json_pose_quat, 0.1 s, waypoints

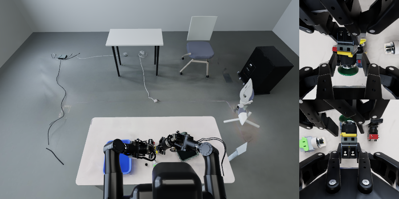R 402 8 105, 7 44 -90, 100 -4 6, 28. L 401 48 102, 36 -25 -90, -93 0 -37, 49. Camera -44 71 1294, 62 1 -78, 2 -100 0
{"right": {"position": [0.402, 0.008, 0.105], "rotation": [0.136, -0.697, -0.680, -0.181], "gripper": 0.028}, "left": {"position": [0.401, 0.048, 0.102], "rotation": [0.044, -0.673, 0.704, -0.222], "gripper": 0.049}}

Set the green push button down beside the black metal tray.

{"right": {"position": [0.402, 0.007, 0.106], "rotation": [0.137, -0.698, -0.679, -0.181], "gripper": 0.000}, "left": {"rotation": [0.044, -0.674, 0.703, -0.222], "gripper": 0.050}}
